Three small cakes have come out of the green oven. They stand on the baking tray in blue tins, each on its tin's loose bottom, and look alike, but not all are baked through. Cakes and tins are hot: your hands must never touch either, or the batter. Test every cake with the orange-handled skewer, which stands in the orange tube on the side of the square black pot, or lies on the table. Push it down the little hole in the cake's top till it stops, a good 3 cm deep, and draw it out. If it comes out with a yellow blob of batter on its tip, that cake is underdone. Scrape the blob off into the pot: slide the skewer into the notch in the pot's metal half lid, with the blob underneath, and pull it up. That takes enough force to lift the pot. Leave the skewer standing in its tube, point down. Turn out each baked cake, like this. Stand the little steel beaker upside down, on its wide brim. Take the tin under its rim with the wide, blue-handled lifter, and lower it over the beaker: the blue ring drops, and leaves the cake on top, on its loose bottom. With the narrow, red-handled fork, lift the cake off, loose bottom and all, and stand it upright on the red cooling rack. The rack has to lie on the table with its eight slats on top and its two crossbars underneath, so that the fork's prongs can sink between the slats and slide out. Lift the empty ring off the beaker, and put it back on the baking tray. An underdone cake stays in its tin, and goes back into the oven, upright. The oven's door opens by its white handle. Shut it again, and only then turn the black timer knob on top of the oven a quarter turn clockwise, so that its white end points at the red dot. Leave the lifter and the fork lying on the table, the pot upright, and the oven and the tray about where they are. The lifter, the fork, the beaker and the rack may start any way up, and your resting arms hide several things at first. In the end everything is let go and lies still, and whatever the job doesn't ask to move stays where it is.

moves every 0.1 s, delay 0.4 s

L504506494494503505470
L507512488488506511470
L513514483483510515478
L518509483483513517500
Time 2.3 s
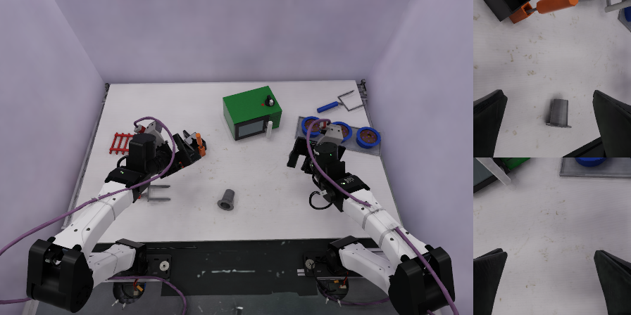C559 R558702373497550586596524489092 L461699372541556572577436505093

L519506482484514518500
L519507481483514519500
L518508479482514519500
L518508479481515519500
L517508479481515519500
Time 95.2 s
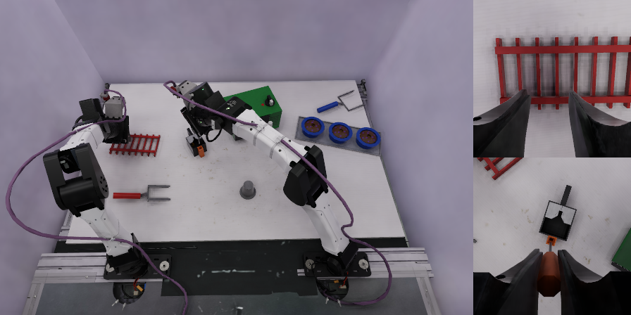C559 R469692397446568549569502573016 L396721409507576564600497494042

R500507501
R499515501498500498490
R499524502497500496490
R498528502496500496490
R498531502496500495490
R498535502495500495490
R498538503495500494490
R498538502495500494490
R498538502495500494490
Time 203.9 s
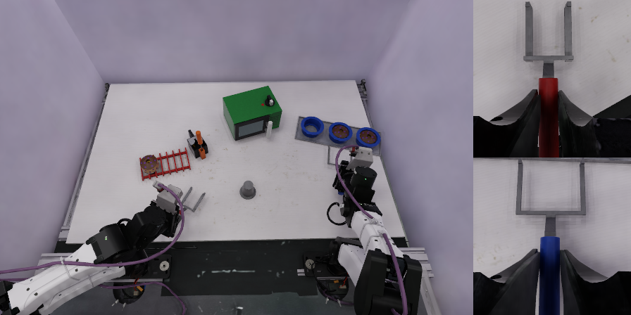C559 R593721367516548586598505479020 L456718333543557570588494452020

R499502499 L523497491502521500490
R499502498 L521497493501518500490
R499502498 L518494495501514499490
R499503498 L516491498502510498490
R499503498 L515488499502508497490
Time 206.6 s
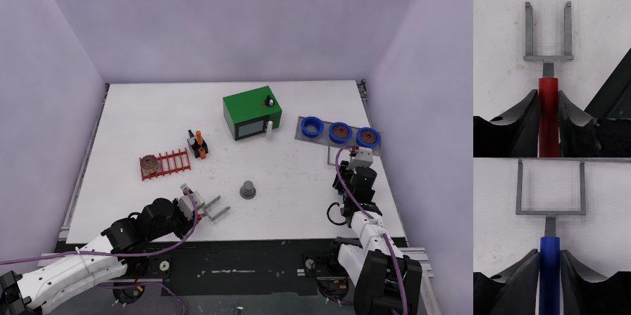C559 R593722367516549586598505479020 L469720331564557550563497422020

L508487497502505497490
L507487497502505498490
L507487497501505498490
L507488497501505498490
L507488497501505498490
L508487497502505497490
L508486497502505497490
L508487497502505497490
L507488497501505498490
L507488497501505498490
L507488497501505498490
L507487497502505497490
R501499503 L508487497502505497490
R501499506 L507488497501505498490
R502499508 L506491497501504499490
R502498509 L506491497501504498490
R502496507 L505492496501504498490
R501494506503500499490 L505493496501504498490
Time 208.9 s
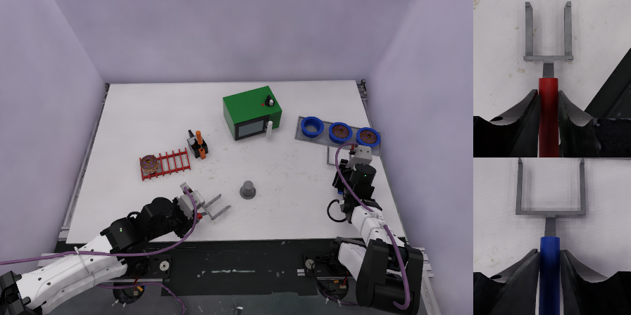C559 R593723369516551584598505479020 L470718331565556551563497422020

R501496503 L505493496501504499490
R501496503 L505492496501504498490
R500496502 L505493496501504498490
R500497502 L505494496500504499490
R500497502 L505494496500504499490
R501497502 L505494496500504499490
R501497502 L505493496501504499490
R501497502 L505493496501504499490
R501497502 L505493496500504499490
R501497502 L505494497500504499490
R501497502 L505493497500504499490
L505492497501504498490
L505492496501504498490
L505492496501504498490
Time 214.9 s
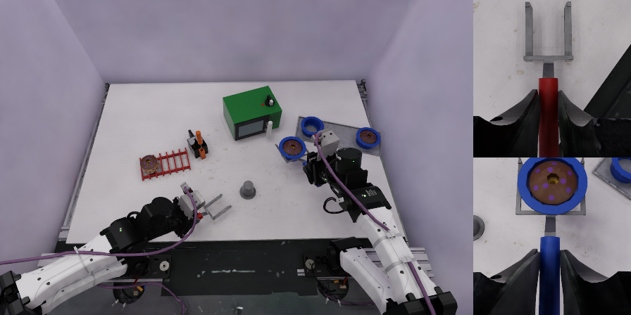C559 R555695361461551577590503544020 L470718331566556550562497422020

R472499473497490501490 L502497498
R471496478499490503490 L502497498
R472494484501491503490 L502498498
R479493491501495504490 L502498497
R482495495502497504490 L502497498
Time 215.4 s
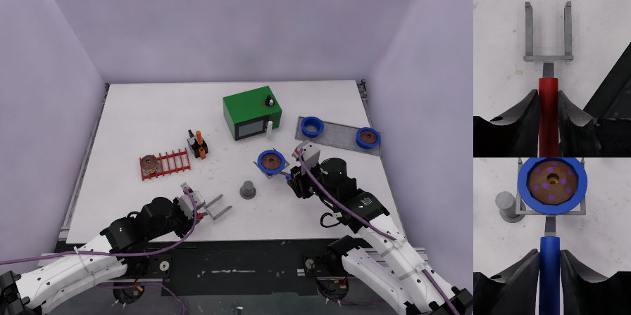C559 R542695351448552568580502560020 L470717331567556550561497421020

R484495498502498505490 L502497498
R485497499502498505490 L502498498
R489502500501500504490 L502497498
R493506501501501504490 L502497498
R496511502500502503490 L502497498
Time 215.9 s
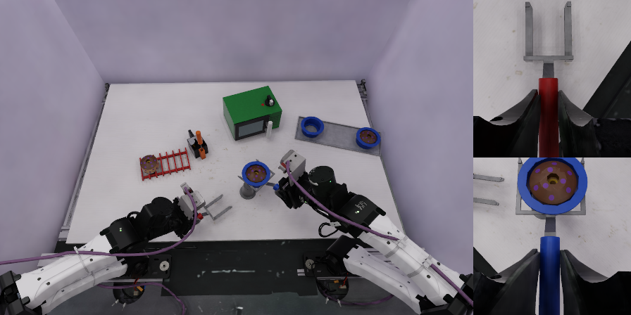C559 R532694344437551559570503572020 L470717331567556550561497421020

R498513502500502502490 L502497498
R498512501500502503490 L502497498
R497511501500502503490 L501498498
R497508501500502503490 L501499498
R498505501500502503490 L500501498
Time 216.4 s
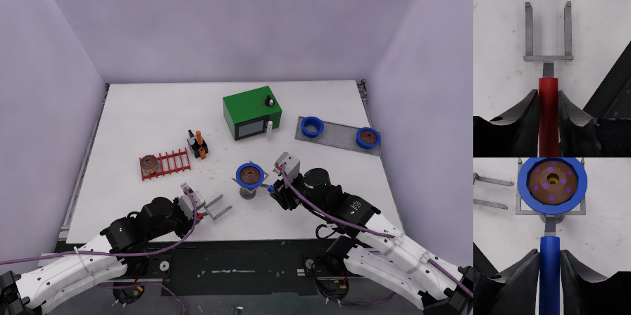C559 R530696343436550557568503573020 L470717331567555550561497421020

R498503502500502503490 L500502499
R499503502500502503490
R500504502500502502490
R500504501499502502490
R500505501499502502490
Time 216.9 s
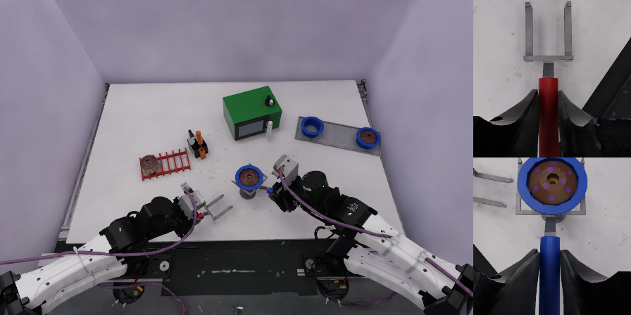C559 R529698343435550557567503574020 L471716331568555549560497420020

R500505501499502502490
R500505501
R500505501499502502490
R500505501
R500504501
hold
R500498502
R500498502
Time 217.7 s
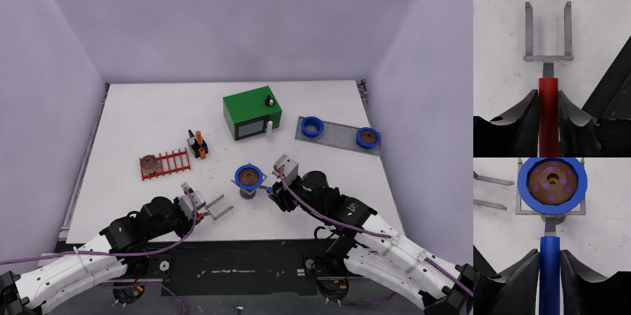C559 R529699343435550557568503574020 L471716331568555549560497420020

R500498501
hold
hold
hold
R500503502502501501490
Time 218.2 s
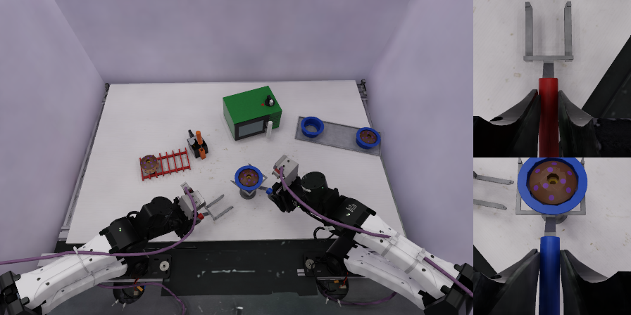C559 R529699343435550558568505573020 L471716331568555549560497420020

R500506504503501502490
R500512503503501502490
R500514503
R499515503
R498514503501500501490
R498516503500500500490
R498518502
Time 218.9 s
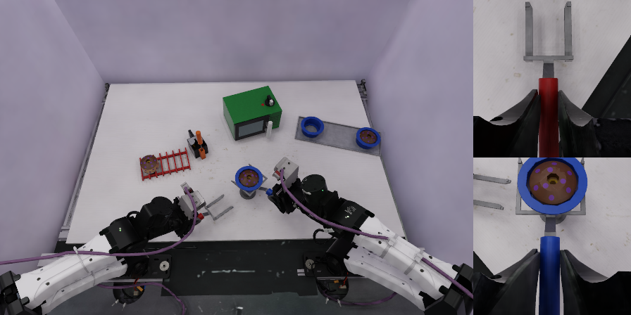C559 R529703344435548559569504572020 L471716331568555549560497420020

R499520502
R500523499
R501525498
R501525498
R501526498
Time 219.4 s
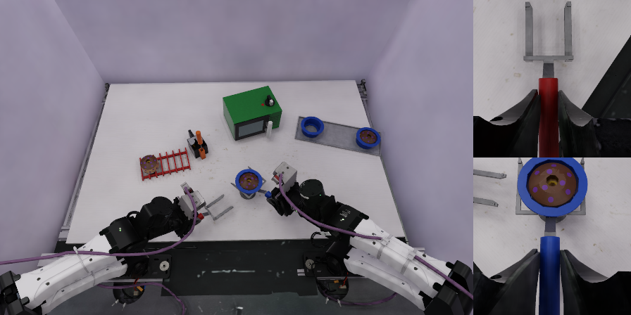C559 R528708344434547559569504572020 L471716331568555549560497420020

R501526498
R500519499
R500516499 L503499503
R499514500 L506498505
R500516499 L509496507
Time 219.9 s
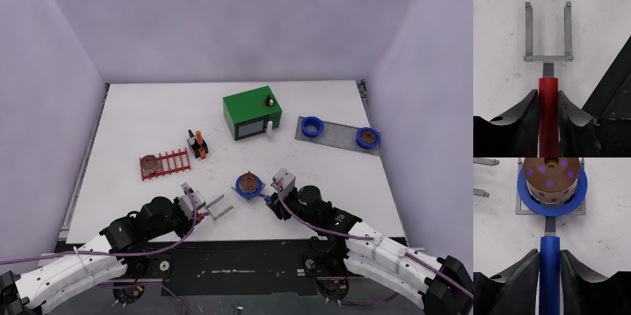C559 R529718344435547559569504572020 L471716331568555549560497420020

R501516498 L510492507
R501511497498499498490 L512486509503500496490
R502509497498499498490 L513483510504500495490
R502507497497499497490 L514483511504500495490
R503508496497499497490 L514484511503500496490
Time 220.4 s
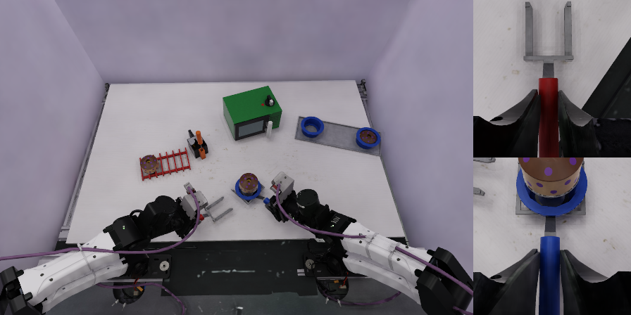C559 R528722344434546560569504572020 L471719331566559547560497420020

R503509495497499497490 L512486510503500496490
R503509496497499497490 L510486508503500496490
R503509496497499497490 L508487506504500496490
R503509496497499497490 L507488505503501496490
R503510495497499497490 L506488505503500496490
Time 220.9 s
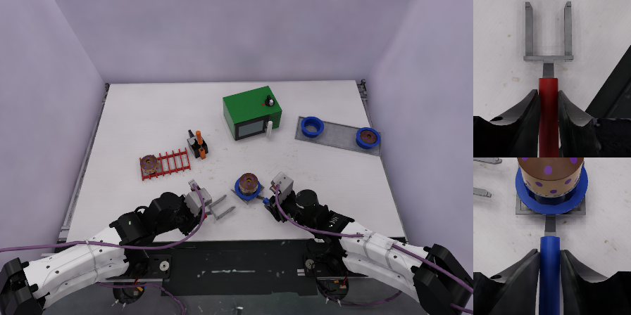C559 R528723345434545560569504572020 L474719333565560546560497420020

R504510495497499497490 L506488505503500496490
R503509495497499497490 L506489504503500497490
R503509495497499497490 L506489504503500497490
R503509495497499497490 L505489505503500497490
R503509495497499497490 L505489505503500497490
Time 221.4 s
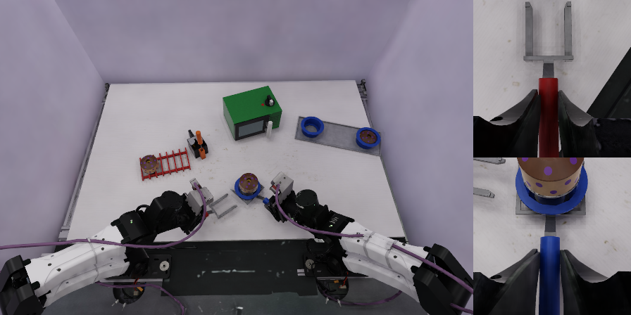C559 R528722345434545560569504572020 L475718333566559547559497420020

R504509495497499497490 L505489505503500497490
R503509495497499497490 L505489505503500497490
R504509496497500497490 L505489505502500497490
R504509496497500497490 L505489505502500497490
R504509496497500497490 L505489504502500497490
R503509496497499497490 L505490504502500497490
R503509496497499497490 L505490504502500497490
R503509495497499497490 L505490504502499497490
R504508496497500497490 L505490504502500497490
R504508496497500497490 L505490504502499497490
R503508496497500497490 L504490505503499497490
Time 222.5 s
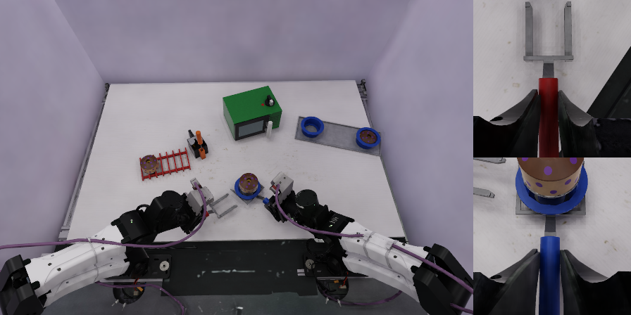C559 R528723345434545560569504572020 L475718333566559546559497419020

R503507496497499497490 L504490504503499497490
R503507496497499497490 L504490505503499497490
R503507496497499497490 L504490505502499497490
R503507496498500497490 L504490505502499497490
R503506497498500498490 L504490505502499497490
R503506497 L504490504503499497490
R502505497 L504490504503499497490
R502505497 L504491504502499497490
R502505497 L503492504502499497490
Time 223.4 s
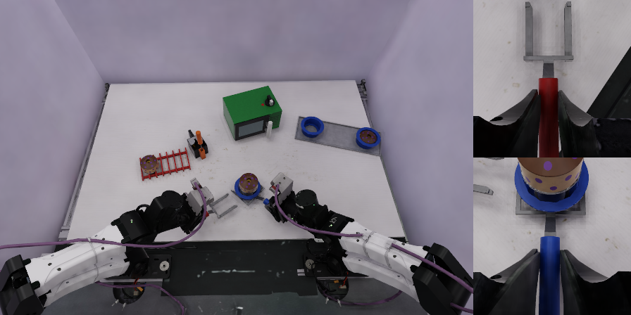C559 R528723344435547560569504572020 L475718333566559546559497419020

R502505497 L503492504502499497490
R502505497 L503492504502499497490
R502505497 L503492504502499497490
R502504498 L504492503502499497490
R501502499 L503493503502500497490
L503493503
L502494503
L502494502
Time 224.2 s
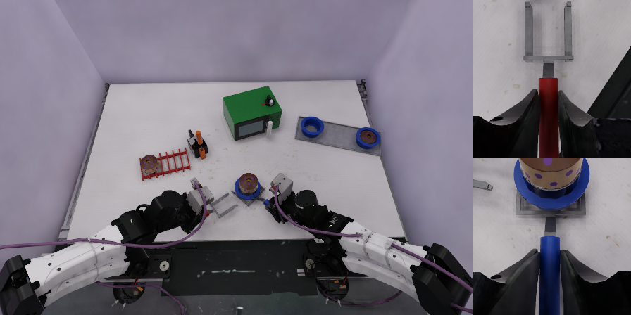C559 R529724344435548559569504572020 L475717333567558547559497419020

L502494502
L502494502
L502494502
L502494502
L502494502
L502495502
L502496502
L501498501
hold
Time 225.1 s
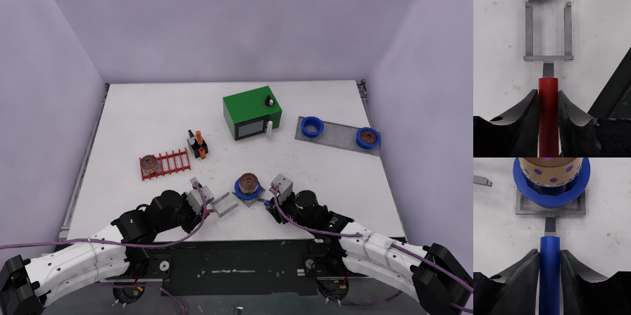C559 R529725344435549559569504572020 L476717334567557547559497419020

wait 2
L502499502
L505499504
L507499505
L507500505
L504500503
L502500502
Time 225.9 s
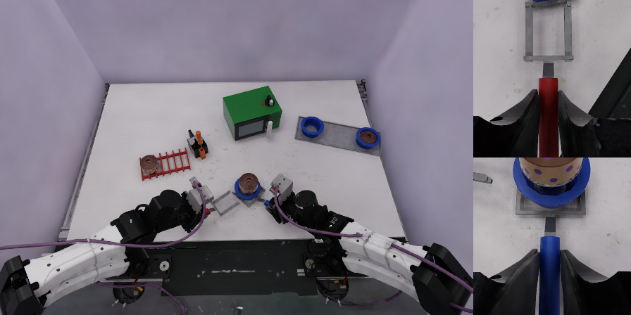C559 R529725344435549559569504572020 L476715334568555547559497419020

hold
hold
hold
hold
hold
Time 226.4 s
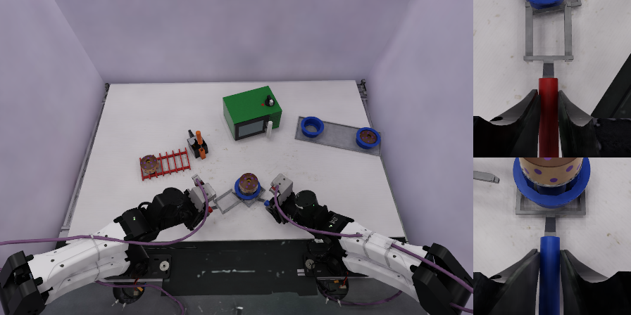C559 R529725344435549559569504572020 L478715335569555548559497419020

hold
hold
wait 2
L505498504
L510497507501500499490
L513496509
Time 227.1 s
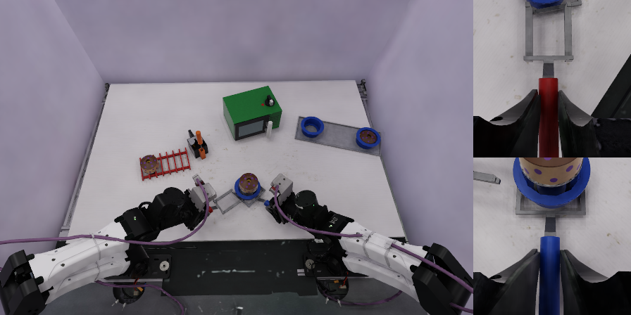C559 R529725344435549559569504572020 L478715335568556548559497419020

L514497510
L514496510
L514496510
L514496509
L514497509
L514497509
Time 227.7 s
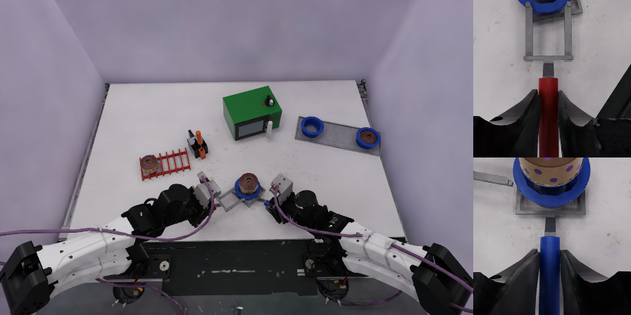C559 R529725344435549559569504572020 L481715338568556547559497419020

L515497510
L517497511
L518497512
L518498512
L518498512
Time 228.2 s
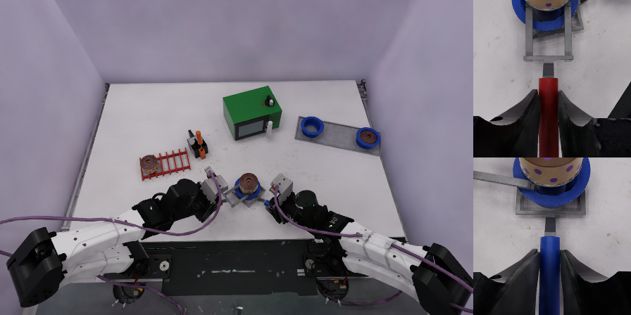C559 R529725344435549559569504572020 L486715342568556547559497419020

L518498511
L518498511
L509496503500499501490
L501494496498498503490
L496490493498498504490
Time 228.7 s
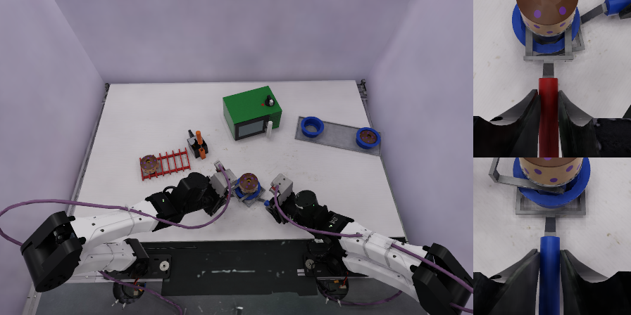C559 R529725344435549559569504572020 L492715347568556547559497419020

L494489491498498504490
L491485492498498504490
L490482493498497504490
L486480496498493503490
L482478500499489501490
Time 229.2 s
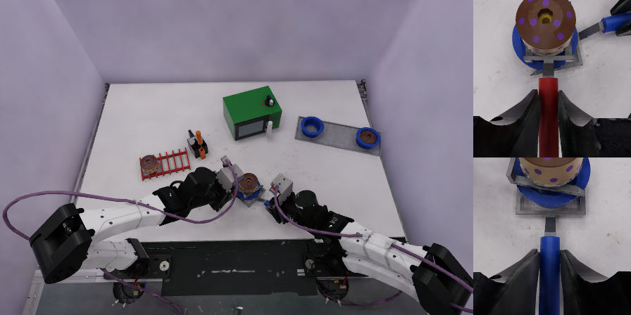C559 R529725344435549559569504572020 L496713349568556547559497419020

L471486503498482501490
L462494505497476502490
L456498505497472503490
L453500506497470503490
R501491499499500499490 L452497507498469502490
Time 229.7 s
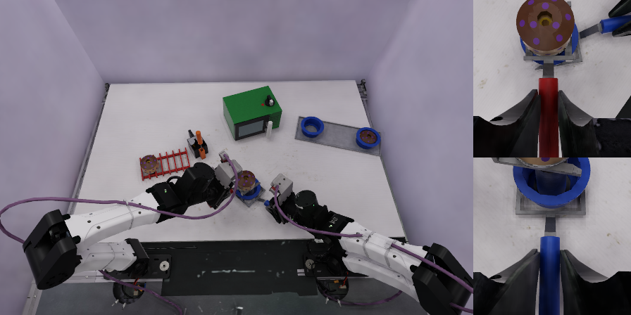C559 R529725344435549559569504572020 L493706348565558549562497422020

R502483497499500498490 L453495508498469502490
R502475498 L452496508498470502490
R502472498 L452496507498470502490
R505475495498500497490 L452494507499470502490
R507474494496500496490 L453493506499470502490
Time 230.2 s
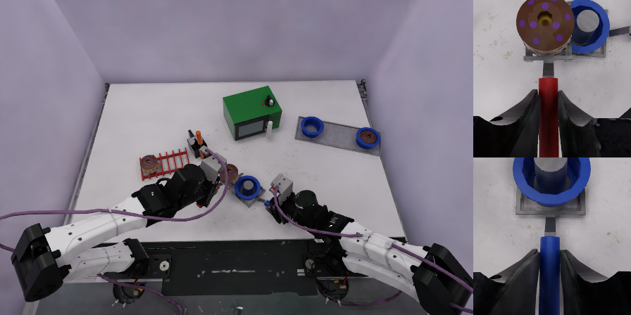C559 R529724343436550558569504572020 L481703350547560565582496443020

R506468495497500497490 L453493506499470502490
R505463496 L452494505499470502490
R505465497 L452497505499470504490
R506467498 L452499505498471505490
R511473503500502499490 L458501510499472505490
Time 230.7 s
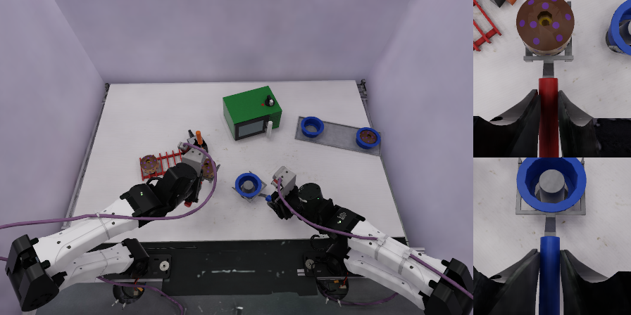C559 R529712343436549559569504572020 L469701352528562573594495468020

R515477509501504500490 L462503514499474504490
R523491516501507499490 L473504523501476502490
R527500521501509499490 L481503531504479500490
R529506526501510499490 L487507536504482500490
R528508529502511500490 L490509538504484500490
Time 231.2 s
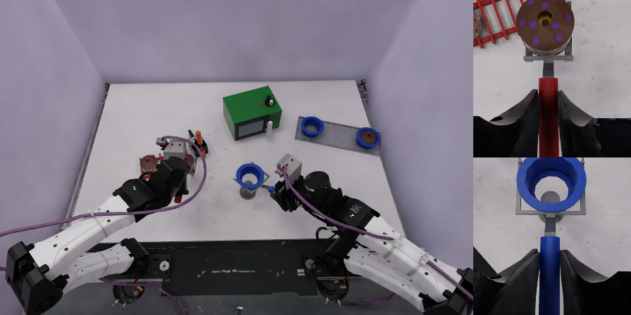C559 R532696344437549561571505570020 L456700357503565576600495500020

R528508530502511500490 L490514533502486501490
R528508530502511501490 L491517528501488502490
R529507530502511501490 L493520520502491502490
R530505530503511501490 L494522515503492501490
R529499531505511501490 L494514509504494501490
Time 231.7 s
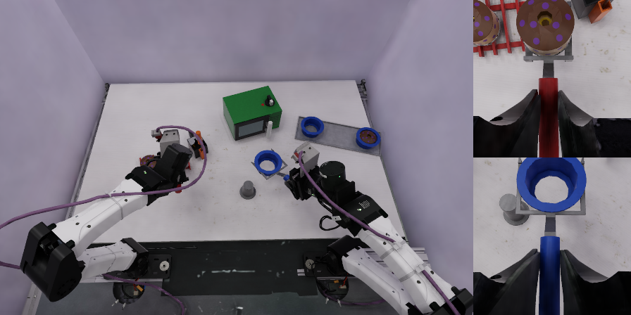C559 R543696353449549570582504557020 L452706367490567574598496517020

R529495532506511501490 L492511503503495502490
R530491533507512500490 L489509498501495503490
R531487535508512500490 L489508496500495504490
R533485536509514500490 L488509494499495504490
R536483537509515500490 L487510493499495504490
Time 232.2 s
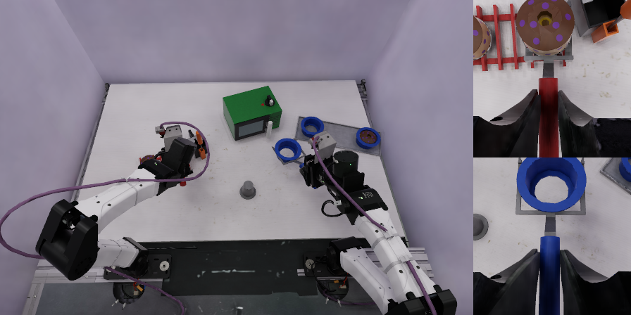C559 R557698363464550579592504539020 L453712374487567573597494523020

R538483538509516500490 L487509493499495504490
R539483538509517500490 L487509493499495505490
R541485539508518500490 L487509493499495505490
R541485538508518500490 L487509493499495505490
R543485538508519500490 L487509493499496505490
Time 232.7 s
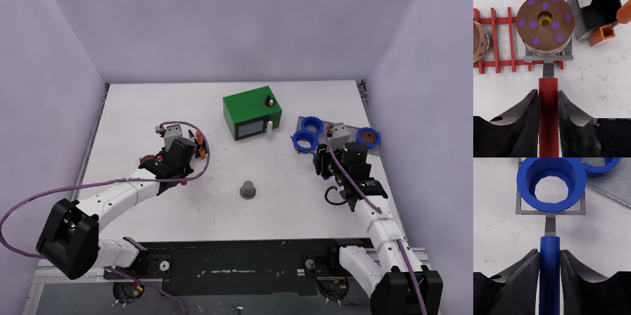C559 R571701374480551584598504520020 L453712375487566574597493523020

R543485538508519500490 L487509493499496505490
R540489535507518501490 L488508494499496504490
R536493531506517501490 L489506495500496504490
R526493523505513501490 L489505496500496504490
R521495518505511500490 L489505496500496504490
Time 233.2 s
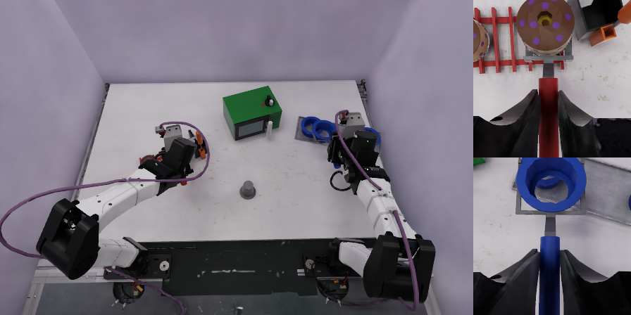C559 R583702383496551586600503502020 L453712375487566574597493523020

R517495516505509500490 L490505496500496504490
R517497516505508500490 L490505496500496504490
R515496514505507500490 L490505496500496504490
R513495513506506500490 L490505496500496504490
R511493512507505500490 L490505495500497504490
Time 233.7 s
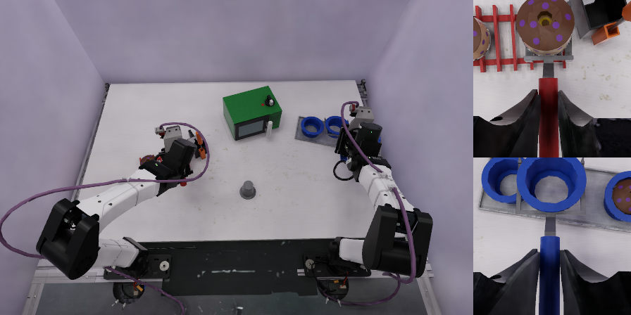C559 R592705390508553584599504488020 L452713375486566574597494524020

R510494511507505499490 L491505496499497503490
R509497510506505499490 L493504496499498503490
R509500508505505500490 L493503497500498503490
R508503507505505500490 L493503497500498503490
R507502505504504500490 L493503497500498503490
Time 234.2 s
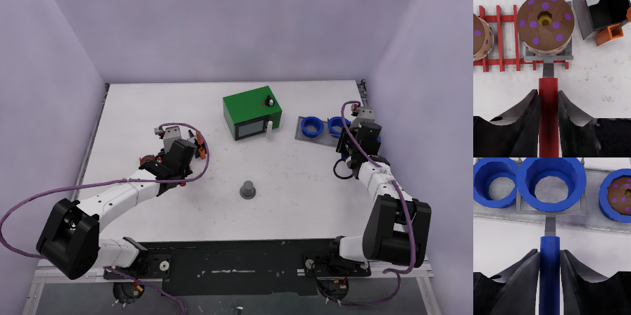C559 R595708392511553584599504484020 L452713374485566574597495525020

R507501503504504500490 L493503497500498502490
R506501501503504500490 L494503496500498502490
R506502500502504500490 L495503497
R505503499502504500490 L495501498
R505503499502503500490 L496501498
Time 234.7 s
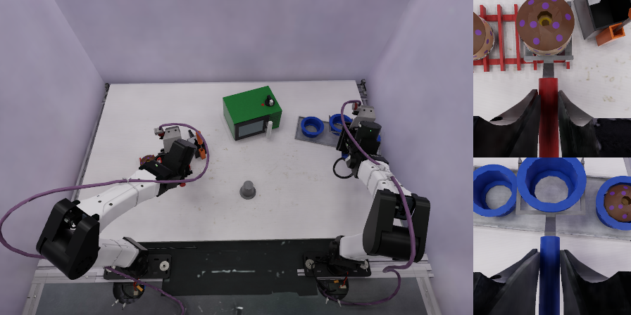C559 R596708395513551585598504483020 L451713374484566574597495525020

R505503499502503500490 L496501498
R505503499502503501490 L496501498
R505503499502503501490 L496501498
R505503499502503501490 L496501498
R504503499502503501490 L496500498
R503503499502503501490 L498499499
R503503499 L499498499
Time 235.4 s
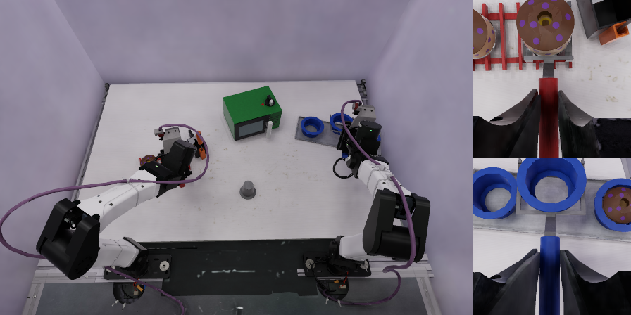C559 R596708395514550585598504482020 L451714374483566573597496526020

R503503499
R503503499
R503504498
R503504498
R503504498
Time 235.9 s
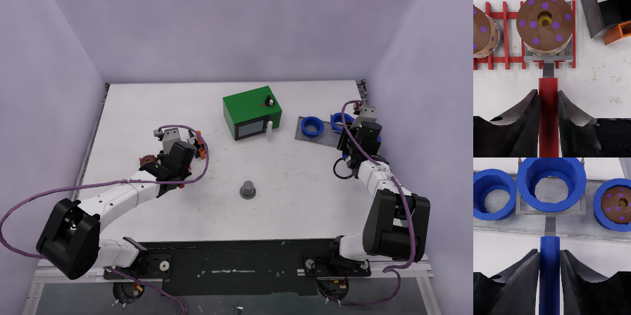C559 R597708395514550586598504481020 L450714374482566573596497527020

R503504498
R503503499
R503503499
R503503498
R503503498
R503503499
R503503499
R504510499502502499490 L501505501501500501490
R505517499503503499490 L503508503502500500490
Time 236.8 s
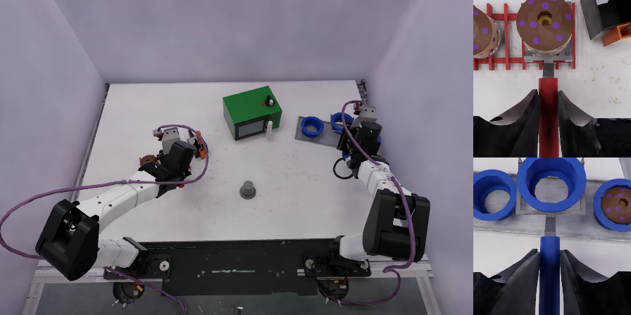C559 R597708395514549586598505481020 L450714374482565574596496527020

R505524498502503499490 L503513504
R505525498 L505514505
R505520500503502499490 L506515506
R505517502504502499490 L506517506
R505517502504502499490 L506517506
R504519502504502499490 L506516506
R503514500502502499490 L505512504501501500490
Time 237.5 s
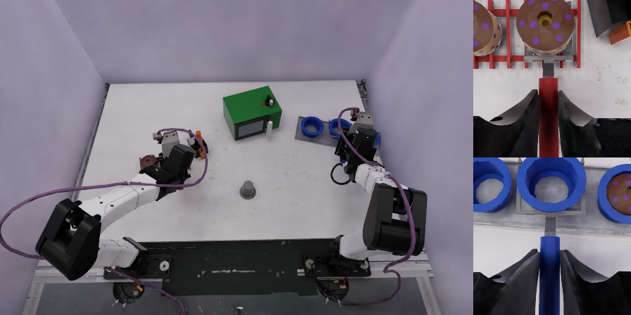C559 R597716394514551585598504481020 L449717373481565574596497528020

R503511497500502500490 L504509503500501500490
R501502488501501500490 L504506502
R499497479 L503507501
R496501469500501500490 L501506494498500501490
R494501466499501500490 L500505488497500502490
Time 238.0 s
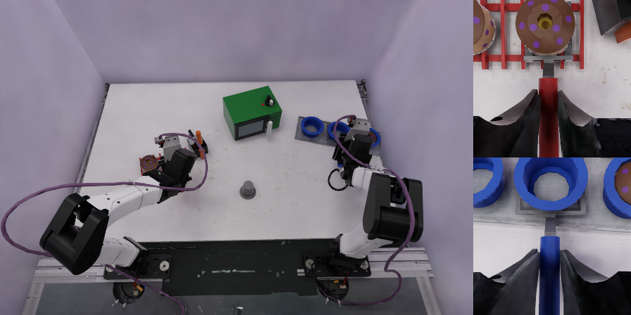C559 R597723395515550585598504481020 L449722374481564574596497528020

R493504466 L501506486497500502490
R493510465496500501490 L501505484496501502490
R492512462495500501490 L501505485497500501490
R492511460494500501490 L501505485497500501490
R493511456494501501490 L501506484497500501490
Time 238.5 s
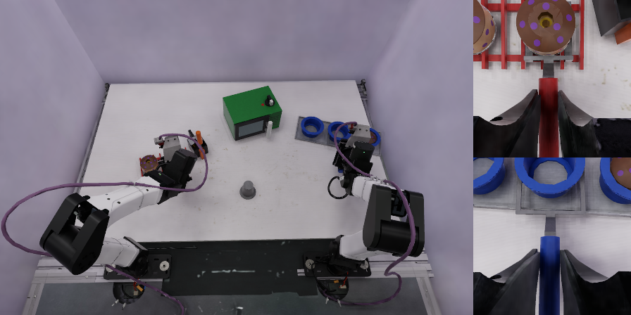C559 R596722388515548586598504480020 L449722373480564575596497529020

R494512454494502501490 L501506484497500502490
R502509458496505501490 L501505484497500502490
R509506462498508501490 L501505484497500502490
R518507461497511501490 L500505484497500502490
R521510457496513501490 L500505484497500502490
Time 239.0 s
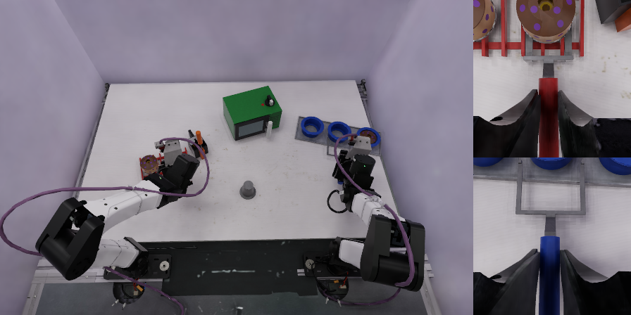C559 R594721376515548586598504480020 L450722369480564574596496529020

R521515457494514502490 L500505484497500502490
R518519460493512503490 L500505484497500502490
R514522476492509503490 L500506484497500502490
R512522490491505503490 L499506483497500502490
R508520506492502503490 L499504480497500503490
